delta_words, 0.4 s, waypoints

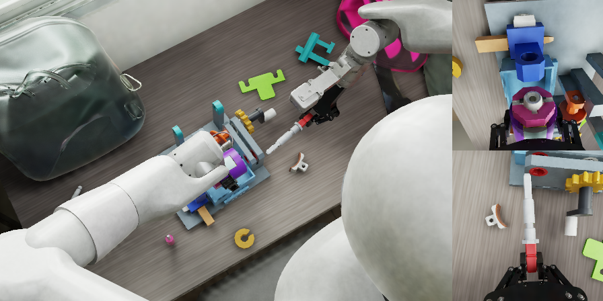R 179 1137 460, -38 88 -29, -66 -3 75, 14. L -6 1117 336, 19 96 21, -56 -7 83, 60. Camera 1220, 0 95 32, 100 0 0

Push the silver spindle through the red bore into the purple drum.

R down 10 away 2 tipnear 3 cw 7 close 14 L close 41
